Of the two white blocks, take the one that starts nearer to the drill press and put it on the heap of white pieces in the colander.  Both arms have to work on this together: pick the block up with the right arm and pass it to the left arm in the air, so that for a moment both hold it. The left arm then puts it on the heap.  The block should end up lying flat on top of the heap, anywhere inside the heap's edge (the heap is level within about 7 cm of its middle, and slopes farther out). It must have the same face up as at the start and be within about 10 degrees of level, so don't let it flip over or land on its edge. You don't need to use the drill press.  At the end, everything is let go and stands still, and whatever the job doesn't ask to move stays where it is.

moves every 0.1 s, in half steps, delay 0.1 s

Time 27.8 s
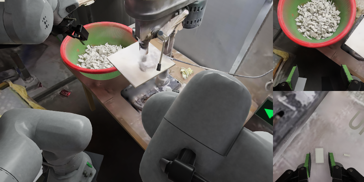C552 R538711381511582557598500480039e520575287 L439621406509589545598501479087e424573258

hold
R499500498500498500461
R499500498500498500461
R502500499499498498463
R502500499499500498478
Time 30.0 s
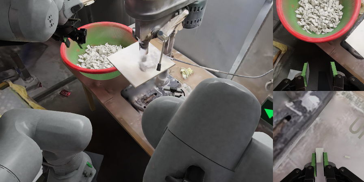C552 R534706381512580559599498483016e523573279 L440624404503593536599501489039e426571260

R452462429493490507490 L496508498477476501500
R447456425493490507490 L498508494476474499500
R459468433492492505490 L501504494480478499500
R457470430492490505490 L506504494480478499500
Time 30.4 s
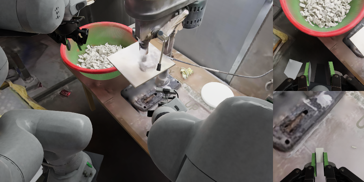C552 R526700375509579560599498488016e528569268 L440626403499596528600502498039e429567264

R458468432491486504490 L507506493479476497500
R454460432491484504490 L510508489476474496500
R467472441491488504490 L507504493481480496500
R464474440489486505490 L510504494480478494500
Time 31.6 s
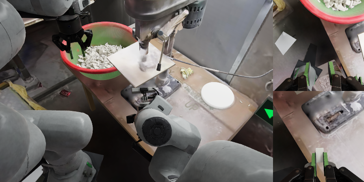C552 R502677359492579561599500514016e556560246 L442631397498600501596502527039e434558277

R455472479489478498490 L516504487479476490500
R449462483489474498490 L519506485478474488500
R460476485487480499490 L515502490482480490500
R457478489487478499490 L517504489482478490500
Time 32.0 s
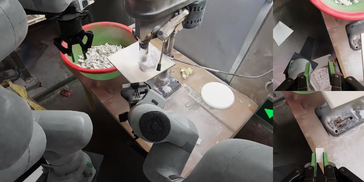C552 R493666357484579560596500526016e564558245 L444634395502600491593501537039e435555281

R453478497486474497490 L517504486481476489500
R444472502488470496490 L520506483478474488500
R458486501488476496490 L516502487482478490500
R455488508488476496490 L517502489482478488500
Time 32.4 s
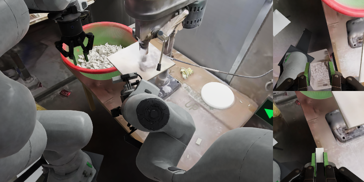C552 R485657358477579557593500538016e569555249 L445635392507598483589501546039e436554285

R452486514488472496490 L520502487481476486500
R442478521490468495490 L522504483480474484500
R454492518488476496490 L517500486482478488500
R451496524488474496490 L517502486483478485500
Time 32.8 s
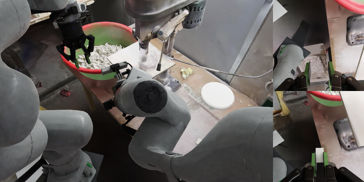C552 R478649361470579554587499549016e571552255 L447637390514596477584501554039e436553287

R448498534490472495490 L521502484482476483500
R444494538490470495490 L521502481481474481500
R452504533490474495490 L517502486483478485500
R458512534490476495490 L517504486486480485500
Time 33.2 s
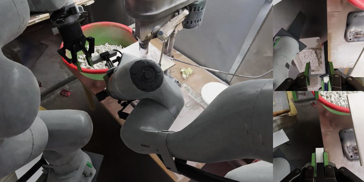C552 R472644365465579551581499558016e572550262 L449638388521594472579501561039e436552289

R463520531490478495490 L517504486487482487500
R467524531490480495490 L516504485488482489500
R471526528490484495490 L515502486490484488500
R475530523490486495490 L513502487491486489500
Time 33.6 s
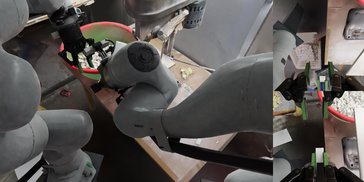C552 R466640370460579546575499566016e572548271 L451639386526591469575501566039e436552290

R479532519491488494490 L512500490491488489500
R482532516492488495490 L512500490492488491500
R485532514492490495490 L512500490492488491500
R485532514492490495490 L511500491494488490500
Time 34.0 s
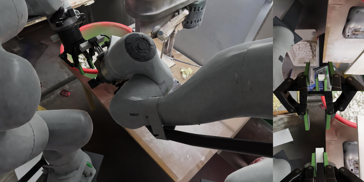C552 R463639373459580544572499569016e571548276 L451640385529590468572501569039e436552290

R485532514492490495490 L511500491494490490500
R490534511492492495490 L509498492495490492500
R493536507491494497490 L510498494496492493500
R497538502491496497490 L508496495496494493500
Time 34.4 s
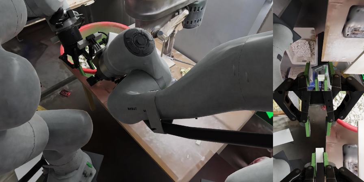C552 R462638375457580543570498572016e570548278 L452640384532589468571501571039e436552290

R498538501491496497490 L508496495496494493500
R497538499491498497490 L509496496496494493500
R498538501491498497490 L509496496496494493500
R498538501491498497490 L508496497497494495500
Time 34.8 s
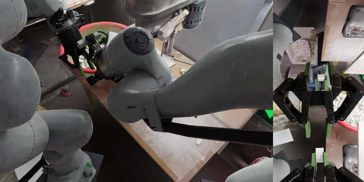C552 R462638376457580543569498572016e570548279 L452640384532589467571501571039e436552290

R498540501491498497490 L507496496497494495500
R500540500491498497490 L507496496497494495500
R500540500491498497490 L507496496497494495500
R500540500491498497490 L507496496497494495500
R498538501491498497490 L507496496497494495500
R498538501491498497490 L507496496497494495500
R497534502493498497490 L503498498
R498528501494498499490
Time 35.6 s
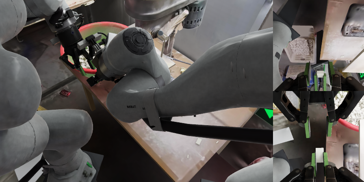C552 R462640375458581541569499572016e570548280 L453640384534588467569500572039e436552290

R498524501
R498520501
R498520501
R498520501
R498520501
R498522501
R498520501
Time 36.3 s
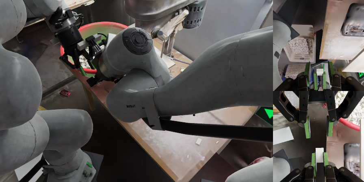C552 R462641375458581541569500572016e570548281 L453640384535588467568500573039e436552290

R498514501
R498508501
R498504501
R498504501
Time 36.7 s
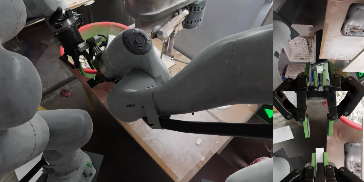C552 R462642376458582540569500572016e570548282 L453640384535588467568500573039e436552290

R498504501
R498506501
R498506501
R498506501
R498506501
R498506501
R498504501
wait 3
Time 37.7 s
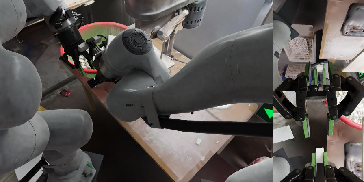C552 R462643376458582539569500572016e569548282 L453640384535588467568500573039e436552290

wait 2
L507506493
L515512486
L521516481
L524518478
L523516480
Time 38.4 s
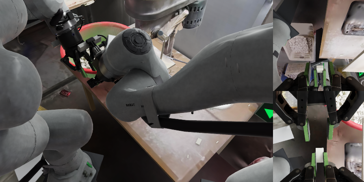C552 R461643376458582539569500573016e569548282 L455641382536586465568501573039e436552290

L519512485505502504500
L516510487507500503500
L517508489508500505500
L518510488509500503500
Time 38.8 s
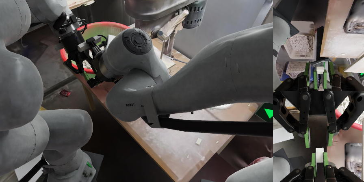C552 R461643376458582539569500573016e569548282 L456643380537586463569502573039e437552290

L517510486509500503500
L517508486509500503500
L512506490509500503500
L510504494509500503500
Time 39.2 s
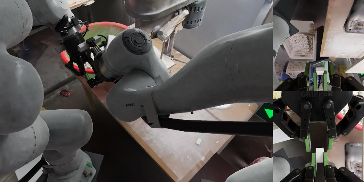C552 R461643376458582539569500573016e569548282 L458644379537585463569502573039e437552289

L509502496509500503500
L508500497509500503500
L508500497508500505500
L508500497508500505500
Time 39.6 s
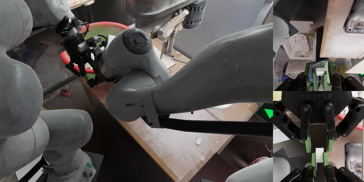C552 R461643376458582539569500573016e569548282 L458644379536586464569501573039e437552288

L505500497507500503500
L505502497507500503500
L503502498507500503500
L503502498505500504500
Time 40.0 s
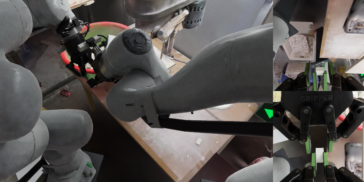C552 R461643376458582539569500573016e569548282 L458644378536586465569501573039e437553287

L503500498
L504500500
L504500500
L503500498
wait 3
L503500498506500501460
L503500498506500501460
L502500499504500502461
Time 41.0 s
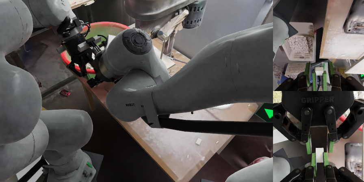C552 R461643376458582539569500573016e569548282 L459644378536587466569501573031e437553287

L502500499503500501477
L502500499501500502483
L502500499501500502483
L502500499501500502483
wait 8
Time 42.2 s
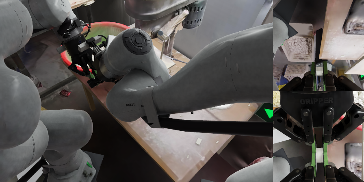C552 R462643376458582539569500573016e569548282 L459645378535588467568500573016e437554285

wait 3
R499500498500500500523
R499500498500500500523
R499500498500500500523
R500500500500500500515
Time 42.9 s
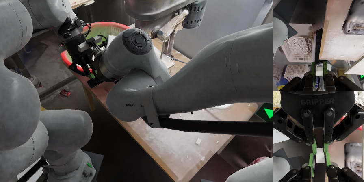C552 R461643376458582539569500573030e569548282 L459644378535588467568500573016e437554285

L493500500
L491502501
L491502501
L491502501
L491502501
L491502501
L491502501
L491502501
L491502501
L493502500
